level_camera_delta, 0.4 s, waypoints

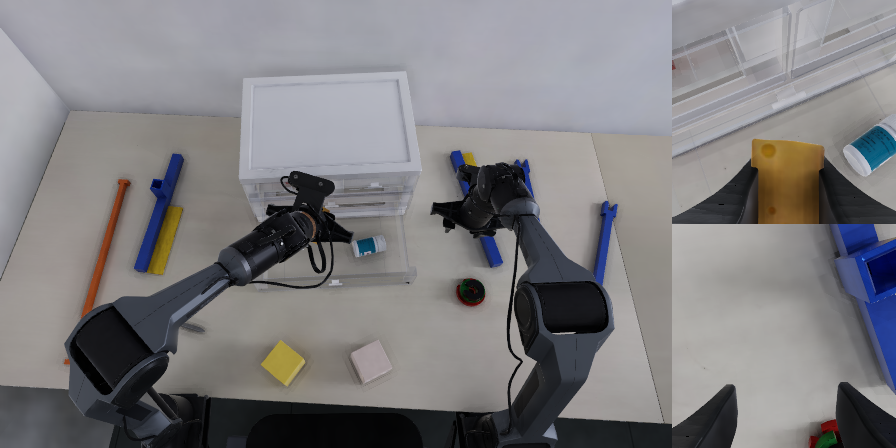R 270 843 371, -1 100 5, 98 2 -22, 53. L -33 767 360, 20 83 52, 94 -1 -35, 25. Camera 937, 0 91 41, 100 0 0

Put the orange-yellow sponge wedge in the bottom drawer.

R544503509498472498499 L452558499497483501499
